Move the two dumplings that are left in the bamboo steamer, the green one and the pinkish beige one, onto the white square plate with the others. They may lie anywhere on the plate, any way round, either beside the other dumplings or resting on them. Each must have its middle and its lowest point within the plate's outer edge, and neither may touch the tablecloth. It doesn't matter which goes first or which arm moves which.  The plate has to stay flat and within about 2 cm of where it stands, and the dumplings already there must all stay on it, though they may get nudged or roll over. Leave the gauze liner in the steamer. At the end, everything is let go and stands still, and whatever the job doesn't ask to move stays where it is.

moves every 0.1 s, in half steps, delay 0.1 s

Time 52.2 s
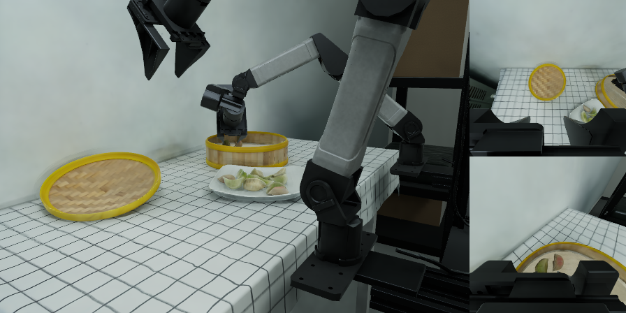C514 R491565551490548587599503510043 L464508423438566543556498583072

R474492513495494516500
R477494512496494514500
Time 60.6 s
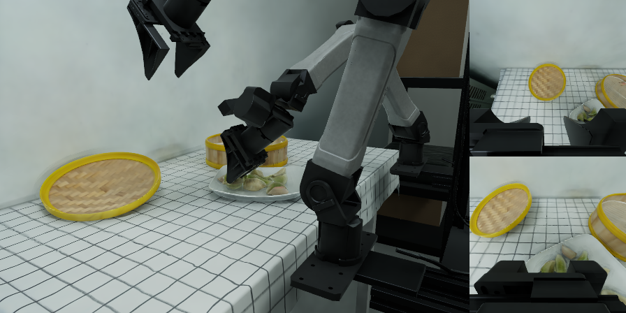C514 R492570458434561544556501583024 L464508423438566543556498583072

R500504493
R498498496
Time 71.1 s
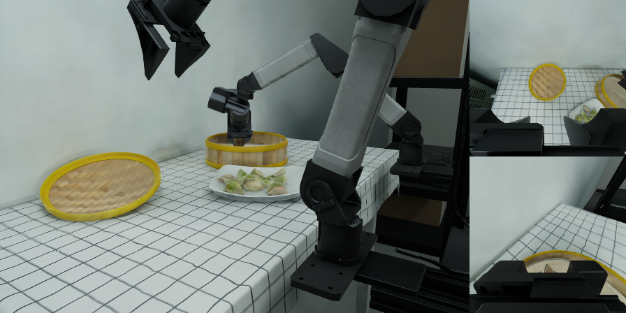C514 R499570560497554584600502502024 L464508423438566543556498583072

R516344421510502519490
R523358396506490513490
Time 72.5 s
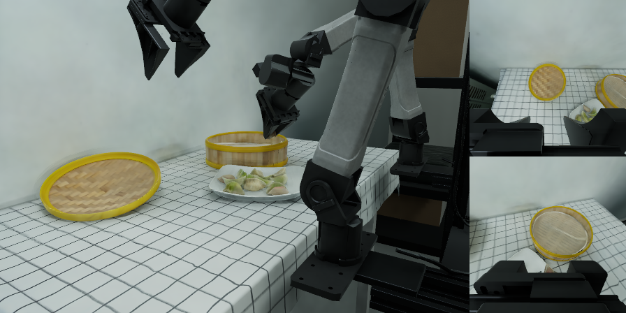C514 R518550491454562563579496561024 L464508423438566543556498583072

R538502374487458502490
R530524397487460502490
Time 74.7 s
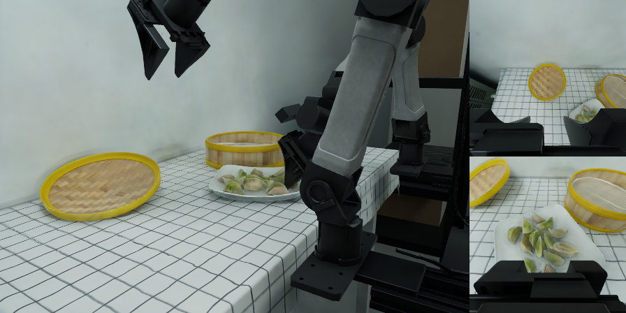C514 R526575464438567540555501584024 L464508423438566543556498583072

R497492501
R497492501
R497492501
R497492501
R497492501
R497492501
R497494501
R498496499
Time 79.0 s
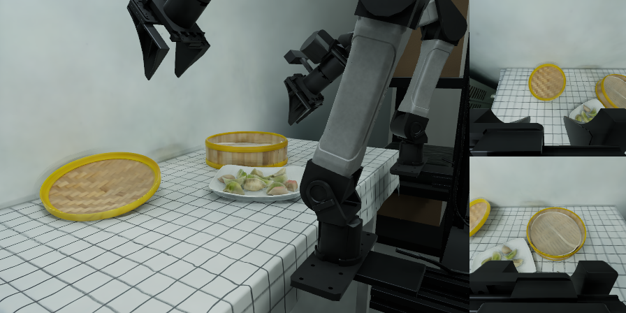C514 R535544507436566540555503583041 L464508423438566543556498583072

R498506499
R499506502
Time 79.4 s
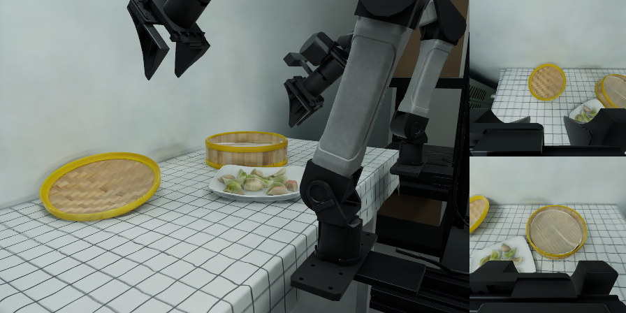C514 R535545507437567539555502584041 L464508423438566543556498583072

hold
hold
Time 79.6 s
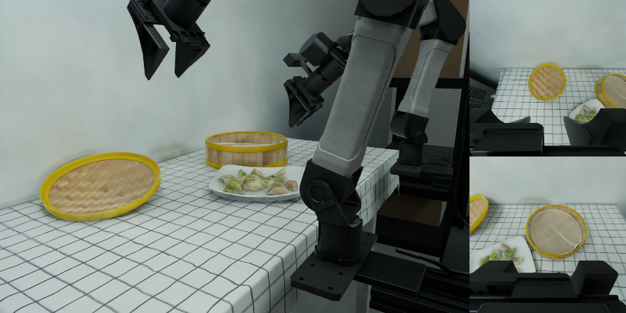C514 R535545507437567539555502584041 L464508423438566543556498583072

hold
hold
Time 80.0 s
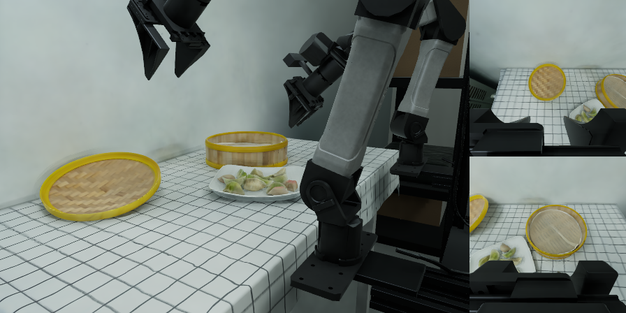C514 R535545507437567539555502584041 L464508423438566543556498583072

hold
hold
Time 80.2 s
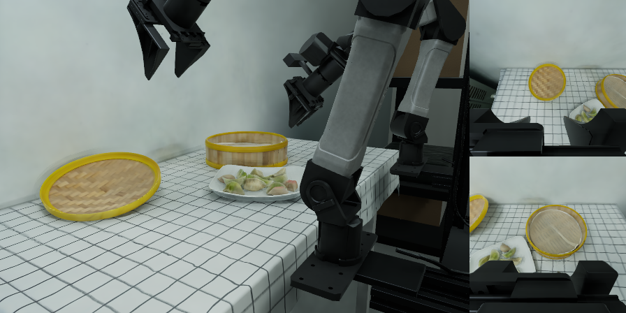C514 R535545507437567539555502584041 L464508423438566543556498583072

hold
hold
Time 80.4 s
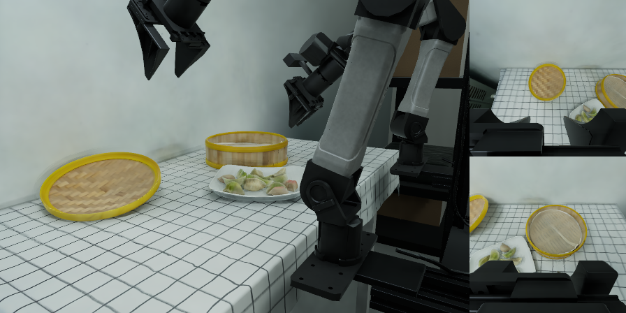C514 R535545507437567539555502584041 L464508423438566543556498583072

hold
hold
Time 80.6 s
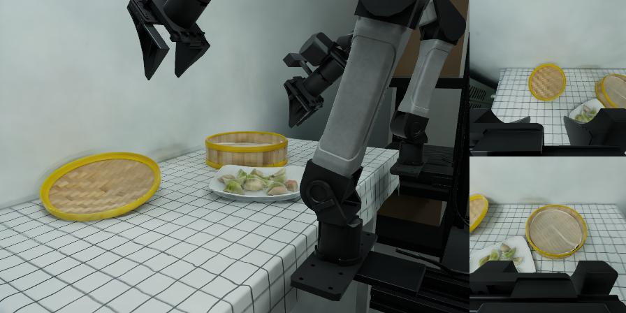C514 R535545507437567539555502584041 L464508423438566543556498583072

done
